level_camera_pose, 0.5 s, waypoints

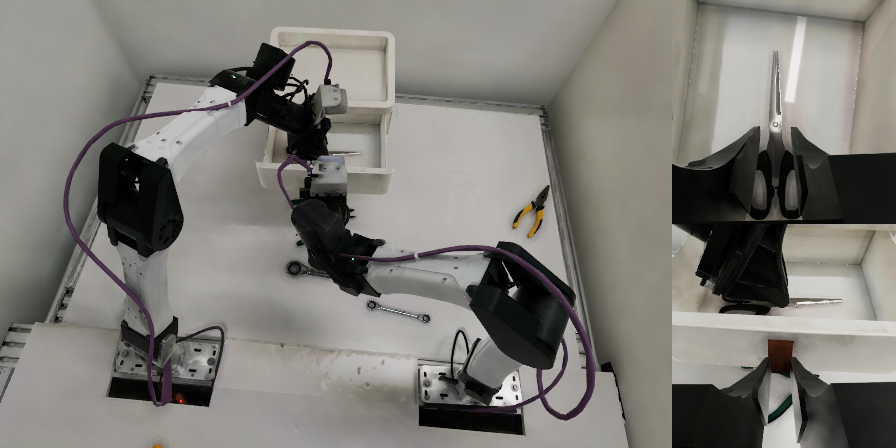R -7 686 441, -3 17 99, 100 1 2, 18. L -8 696 550, 78 62 8, 10 0 -100, 26. Camera 896, 2 89 46, 100 -2 0
R498671360497517599600501502018 L498674387578562508510500400026

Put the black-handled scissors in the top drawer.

R498671362497517599600501503000 L487651388583551523525502403026
